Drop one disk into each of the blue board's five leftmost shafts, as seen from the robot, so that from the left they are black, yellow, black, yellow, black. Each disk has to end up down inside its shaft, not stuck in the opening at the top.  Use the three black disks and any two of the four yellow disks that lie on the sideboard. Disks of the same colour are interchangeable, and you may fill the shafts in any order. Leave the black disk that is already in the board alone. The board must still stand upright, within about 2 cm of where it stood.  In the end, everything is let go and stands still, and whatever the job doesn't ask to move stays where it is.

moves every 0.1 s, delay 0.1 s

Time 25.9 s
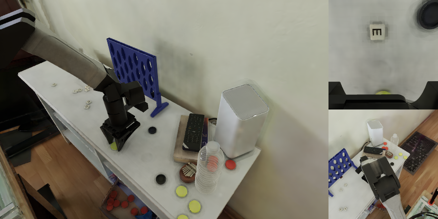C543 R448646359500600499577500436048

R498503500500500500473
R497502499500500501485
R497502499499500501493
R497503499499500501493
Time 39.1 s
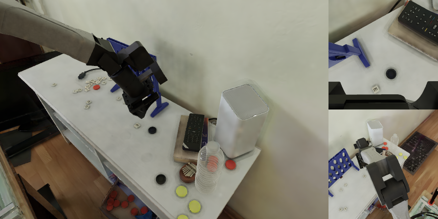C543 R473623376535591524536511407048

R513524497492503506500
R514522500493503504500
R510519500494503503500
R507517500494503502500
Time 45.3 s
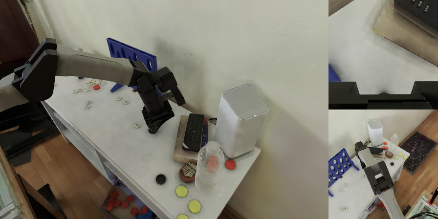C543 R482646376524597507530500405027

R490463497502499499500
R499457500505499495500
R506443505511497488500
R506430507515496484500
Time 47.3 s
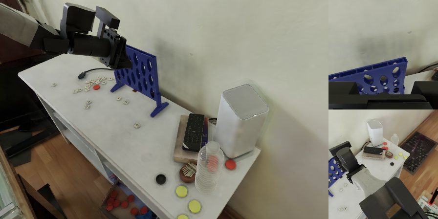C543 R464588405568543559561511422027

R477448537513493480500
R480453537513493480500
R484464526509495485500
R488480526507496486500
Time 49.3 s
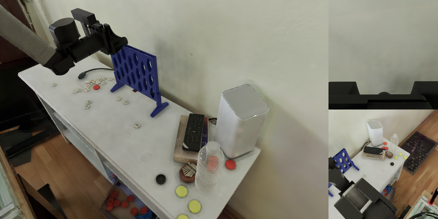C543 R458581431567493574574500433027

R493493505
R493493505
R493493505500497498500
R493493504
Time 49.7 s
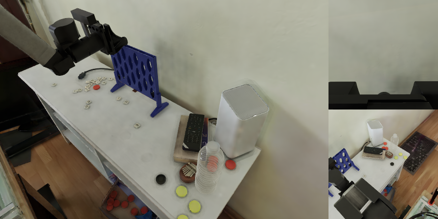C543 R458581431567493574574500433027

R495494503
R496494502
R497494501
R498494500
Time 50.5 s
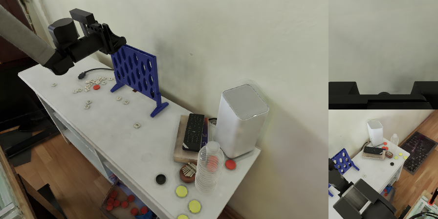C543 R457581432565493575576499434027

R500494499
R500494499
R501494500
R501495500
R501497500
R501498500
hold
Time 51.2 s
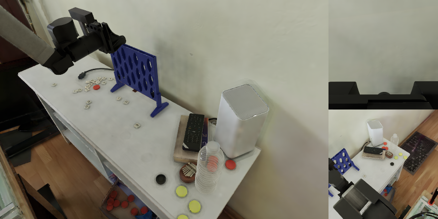C543 R457580432565492575576499434027

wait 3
R501502500
R501505500500501501500
R501508500499501502500
R501512500
R501511500
R501511500
R501511500
R501511500
R501511500
R500511500
R500511500
R500511500
R500510500
R500509500
R500505500
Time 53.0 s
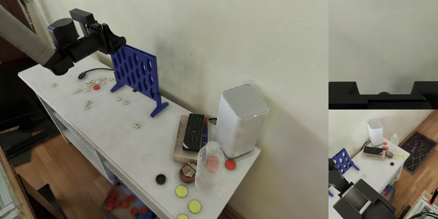C543 R457581432566493575575499434027

R500502500
hold
hold
R500501500500499500520
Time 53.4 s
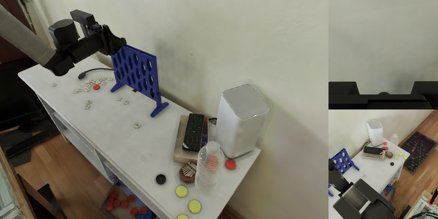C543 R457582432566493575575499434027

R500501500500499500520
R500501501500499500513
R500500500
hold
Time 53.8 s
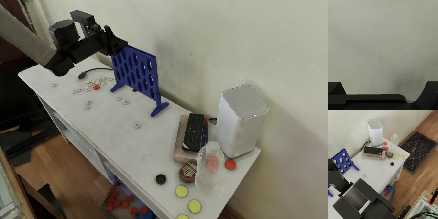C543 R457583432566494575575500434047

hold
hold
R500494500501500499500
R500489500
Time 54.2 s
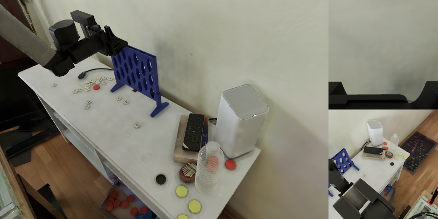C543 R457583432566494575575500434046

R499483498502500498500
R498476496503501497500
R494471491504501496500
R490465486505501495500
R493465482507503499500
R498468481508506504500
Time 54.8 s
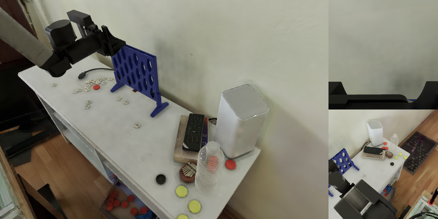C543 R455581430566492575575500434046

R503474476510509510500
R506480471511511515500
R511484464513513517500
R515486460514515518500
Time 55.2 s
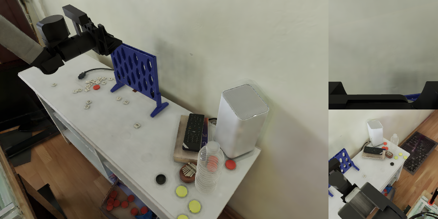C543 R454578425571496571571512430046

R517490459515516519500
R517493460515516519500
R518495460515515518500
R518496460515515518500
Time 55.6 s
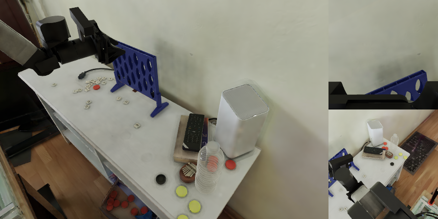C543 R459581413580506559554533423046

R519498460516515518500
R518498461516515517500
R518499461516515517500
R517499462515515517500
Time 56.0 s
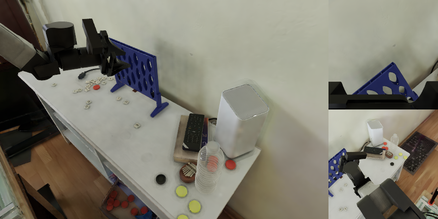C543 R465586401586518548533552421046

R517499462515515516500
R518497464516515515500
R519496465516515514500
R520495466516515514500
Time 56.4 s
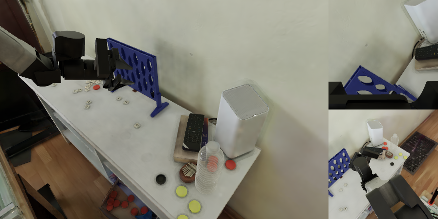C543 R470594388587534535506564424046

R522494469517514513500
R523493471517514512500
R523497471517513513500
R521504471516513515500
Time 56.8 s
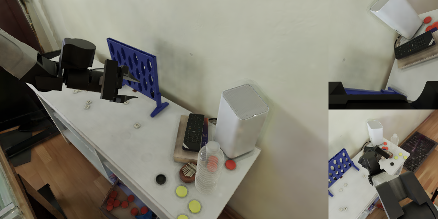C543 R475598376586545525481572433046

R520510470515513516500
R518512470515513515500
R518511470515513515500
R518510470515514515500
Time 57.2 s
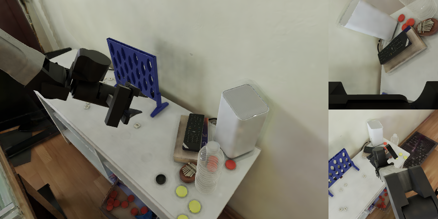C543 R480604364579559518457574448046

R519509470515514514500
R519509470515514514500
R518510470515514514500
R518511470515514514500
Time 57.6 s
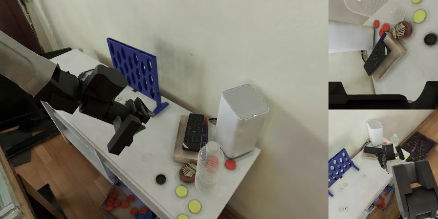C543 R484611353569571514436569466046

R517511470514514513500
R517511470514515513500
R517511469514515513500
R517511469514515513500
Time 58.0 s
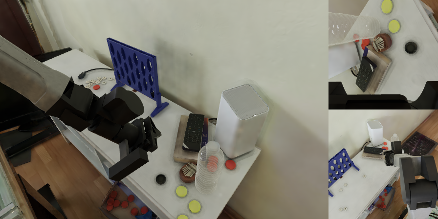C543 R487618342557581514420558486046

R517511469515515513500
R516511469515515513500
R517512470514516513500
R517512471514516512500
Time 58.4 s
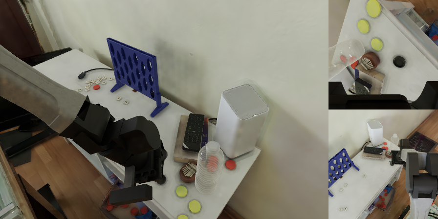C543 R490624331544588516410543508046

R518512472514516511500
R518512473514517512500
R518513475514517511500
R519511479513516509500
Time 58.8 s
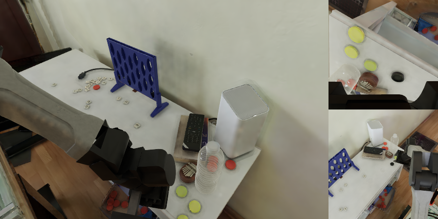C543 R494631322532592521408525529046

R515506486510512506500
R514504490509511505500
R514503492508510504500
R514503492507509504500
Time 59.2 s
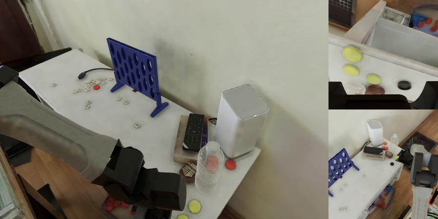C543 R498635317527593526411513543046

R510503492506508504500
R509503493505507503500
R508502495505507503500
R508503495505507503500
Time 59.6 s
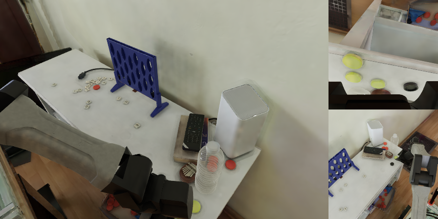C543 R501638316524592529414507550046

R508503495505507503500
R507503495505507503500
R505501495504505502500
R504499495503503501500
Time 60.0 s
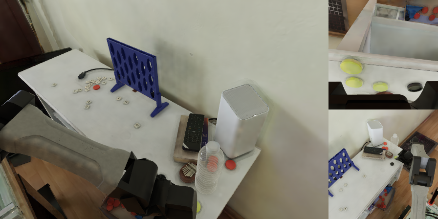C543 R503640316523592532417501555046

R503497496
R502497496
R501497496
R501498496
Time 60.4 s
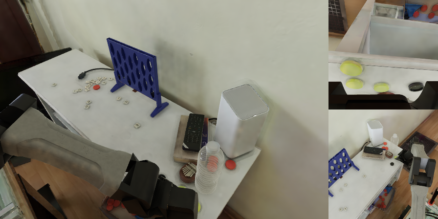C543 R503640316522592533417500556046

R501498496
R501499498
hold
hold
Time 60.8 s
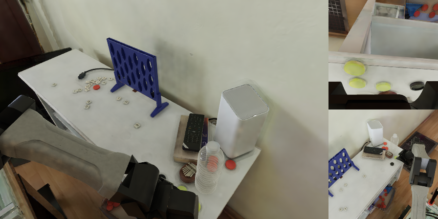C543 R504639314523591533418500557046

hold
R502506504
R504510507
R503512508
R502512507
R503509508
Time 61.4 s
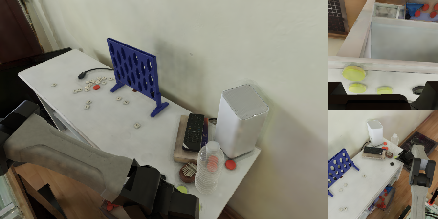C543 R504642314523591533419499558046

R505507509
R504505509
R503505508
R502504507
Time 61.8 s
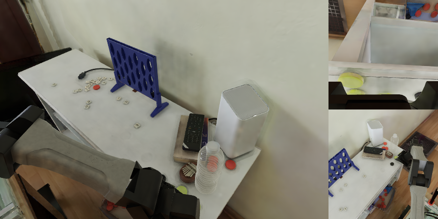C543 R505645315523591533419499558046

R502502506
R502501506
R502501506
R501502507
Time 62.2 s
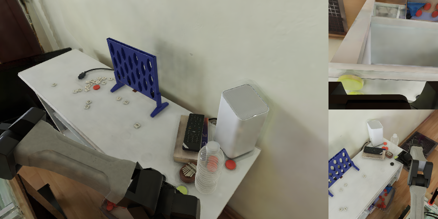C543 R505646315523591533419499558046

R500503507
R501503507
R501504507
R500504507
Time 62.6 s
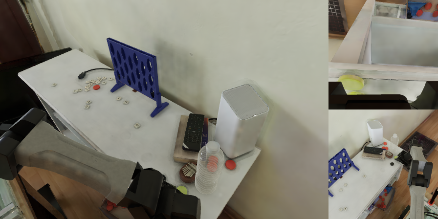C543 R506646315524591533419500558046

R499504507
R499503507
R499503507
R499503507
R499503507
R499503506
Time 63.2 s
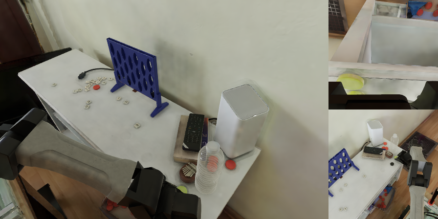C543 R506646316524591533419500558046

R499503503
R499503501
R499503500
R499503500
R499503500
R499503500
R498503500
R498503500
R498503500
R498503500
R498503500
R498503500499500500474
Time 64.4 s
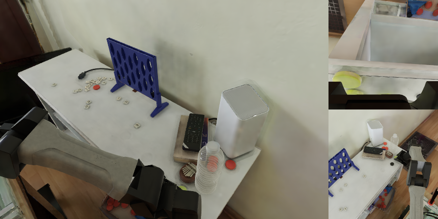C543 R506646317524591534418500558046

R498503500499500500474
R496503500499500501488
R496500498499500502493
R496500498499500502493
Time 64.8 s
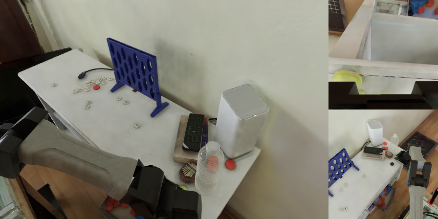C543 R507646317525591534418501557028

R497500498499500502493
R497496495
R496492492
R496486490
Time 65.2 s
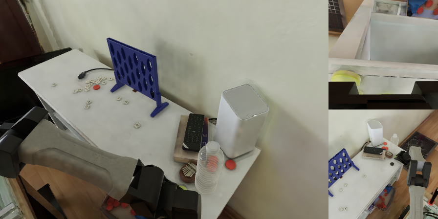C543 R506646318524591534418500557028

R494480488
R493473486
R494466485
R496463485497497495490
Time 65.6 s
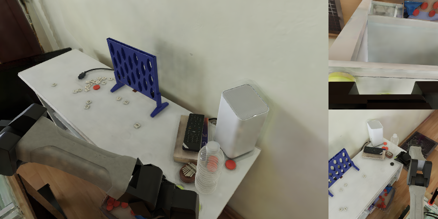C543 R503646318521592534418497557028

R499461487495494492490
R500455492493488488504
R501448497491483484500
R501441503490479482500
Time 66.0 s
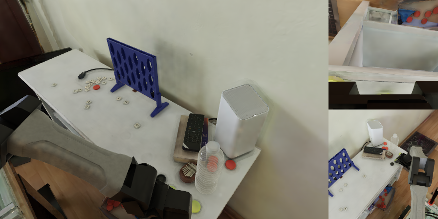C543 R497645318517593533414497551027

R502436507489478480500
R503436515489476479500
R501438521489475479500
R500441524489476480500
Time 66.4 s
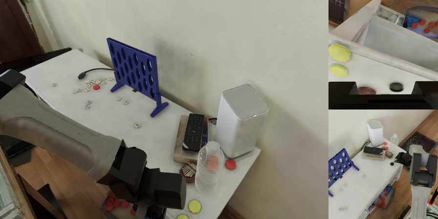C543 R494637322522593529406512531028

R499443524489476480500
R500443524489477480500
R500443525490477479500
R500442526490477479500
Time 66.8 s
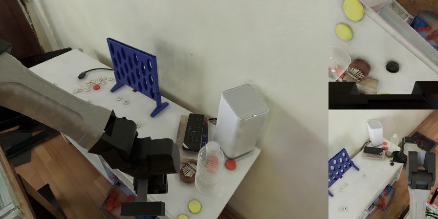C543 R491629332528592526404527506028

R499443527490477479500
R499443528490478479500
R498444529490478479500
R497444529490478479500
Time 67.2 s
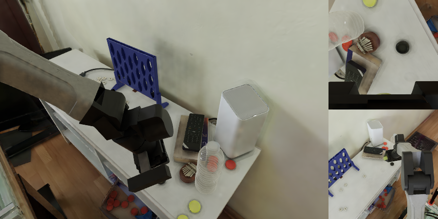C543 R489621343535590525411540481028

R496445529490478478500
R496445529490479478500
R494446528490479478500
R494446528490479478500
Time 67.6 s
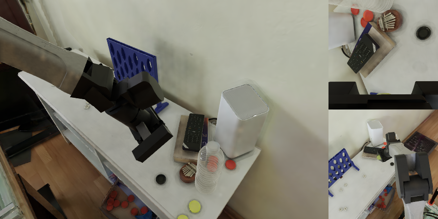C543 R486613355544586526425551457028

R493447528490479478500
R493447529491480478500
R492447529491480478500
R491448529491480478500
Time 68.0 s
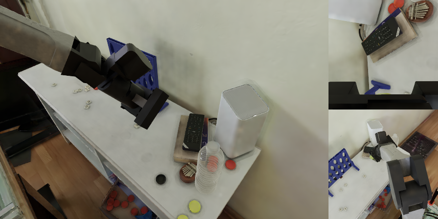C543 R482605367551581528446556438028

R491448529491480478500
R490448528491480478500
R489448528491480477500
R489449528492480477500
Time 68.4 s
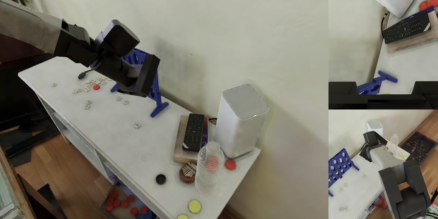C543 R478598379557575533470557423028

R488449527492480477500
R488450527492480477500
R487450527492480477500
R487451527492481477500
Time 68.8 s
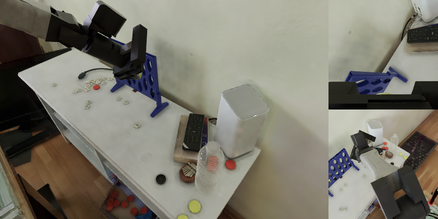C543 R474591391562568540498553415028

R487451527492481477500
R487452527493481477500
R488453527493481476500
R489454527493481476500
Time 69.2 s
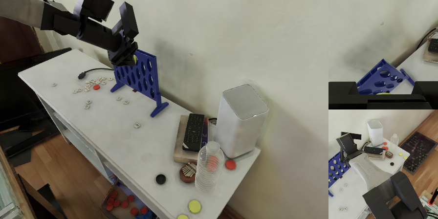C543 R469585403563561548524543413028

R490455526493481476500
R492457525494482476500
R495457525495483476500
R497460523496484478500
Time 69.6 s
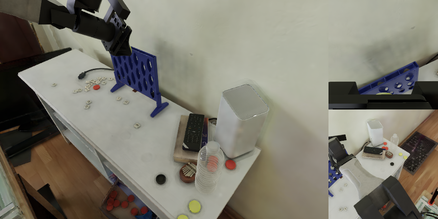C543 R464582413563554556548529417028

R499464522496484479500
R502467520496485479500
R503471520496485480500
R503478517496486482500
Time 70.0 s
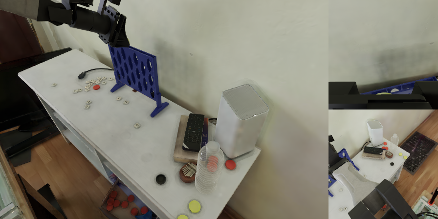C543 R462579421562548562564515425028

R503484514495486483500
R504488509497489488500
R504490505499492491500
R503491504501495494500
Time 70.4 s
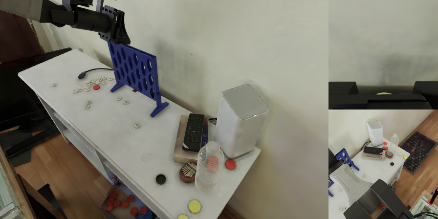C543 R462579424561545566573502431028

R502492502502496496500
R500493501502496497500
R499496500502497498500
R499500499501497499500
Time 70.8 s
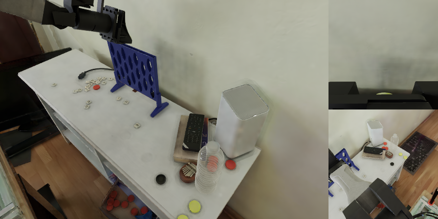C543 R463579425561542567574500432028

R499502499501497499500
R499500499501497499500
R498497499501497499500
R498494499501497499500
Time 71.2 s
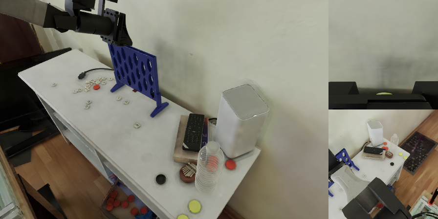C543 R463581425561542567574500432028

R499492499501497499500
R499492499501497499500
R499492499501497498500
R499492499501497498500
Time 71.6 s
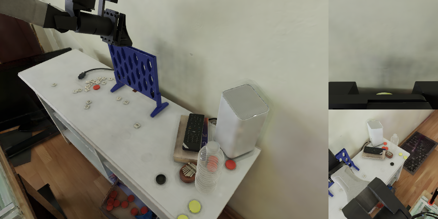C543 R463582426561542567574500433028

R500492498
R500491499
R501490499
R501491498
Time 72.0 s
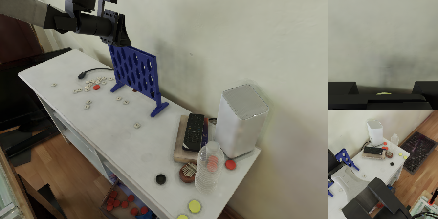C543 R462582426559542569576500435028

R501491498
R502491498
R502490499
R502491499
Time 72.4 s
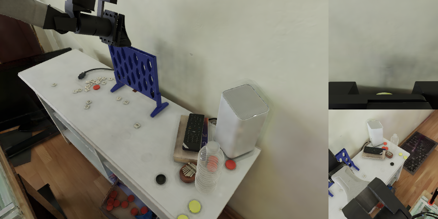C543 R462582426559542569577500436028

R502494499
R501497499
hold
hold
